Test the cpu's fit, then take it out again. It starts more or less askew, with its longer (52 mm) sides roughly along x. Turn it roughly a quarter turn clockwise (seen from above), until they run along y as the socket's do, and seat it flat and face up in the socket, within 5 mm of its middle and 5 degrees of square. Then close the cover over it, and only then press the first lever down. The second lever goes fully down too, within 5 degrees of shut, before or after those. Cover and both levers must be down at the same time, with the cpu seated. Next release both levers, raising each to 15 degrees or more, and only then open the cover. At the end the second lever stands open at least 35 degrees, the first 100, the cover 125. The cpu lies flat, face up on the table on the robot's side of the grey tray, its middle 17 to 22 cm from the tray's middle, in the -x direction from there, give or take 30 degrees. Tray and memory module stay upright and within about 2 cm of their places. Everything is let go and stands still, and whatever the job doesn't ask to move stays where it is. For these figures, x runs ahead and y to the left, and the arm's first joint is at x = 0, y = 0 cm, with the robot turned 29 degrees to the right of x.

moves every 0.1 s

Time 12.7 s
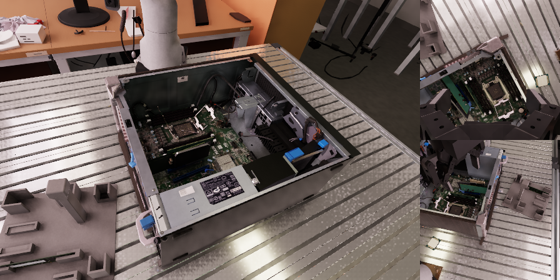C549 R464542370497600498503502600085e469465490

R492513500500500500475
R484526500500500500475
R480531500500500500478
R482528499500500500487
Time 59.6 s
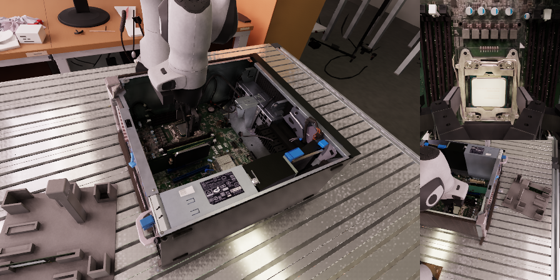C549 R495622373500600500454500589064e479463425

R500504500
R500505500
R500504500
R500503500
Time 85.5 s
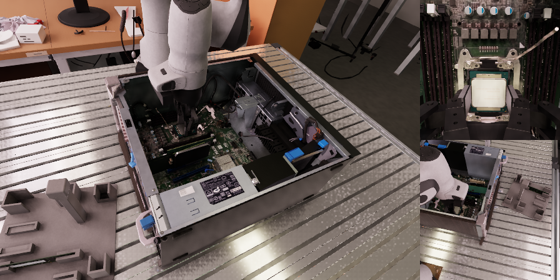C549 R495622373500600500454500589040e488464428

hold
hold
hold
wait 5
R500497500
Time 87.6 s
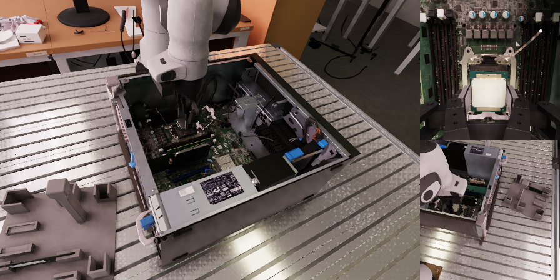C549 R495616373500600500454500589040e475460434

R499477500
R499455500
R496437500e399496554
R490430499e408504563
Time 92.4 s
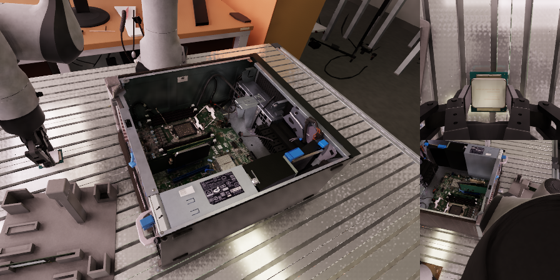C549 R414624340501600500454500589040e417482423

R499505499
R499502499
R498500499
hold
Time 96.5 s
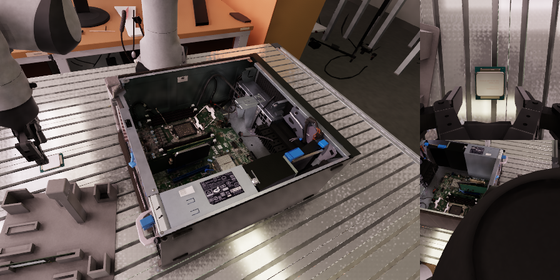C549 R414618339500600500454500589060e420478425

R501458502
R502477502
R501494503
R502505502
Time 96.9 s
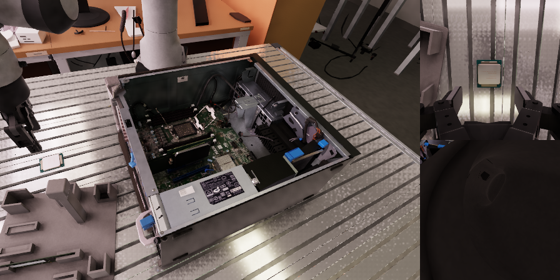C549 R414608339500600500454500589060e426472430

R500502500
hold
hold
hold
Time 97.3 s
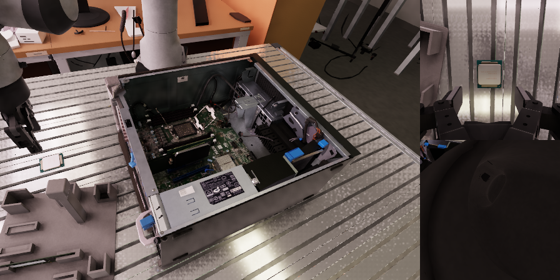C549 R414608339500600500454500589060e425472430

hold
hold
hold
hold
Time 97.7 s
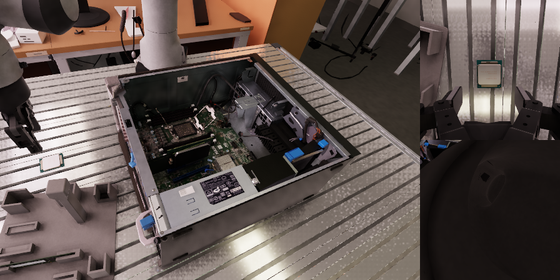C549 R414608339500600500454500589060e425472430

hold
hold
hold
hold
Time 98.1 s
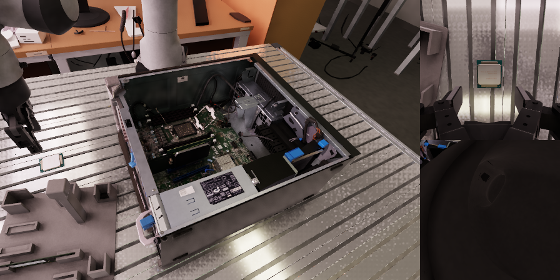C549 R414608339500600500454500589060e425472430

done
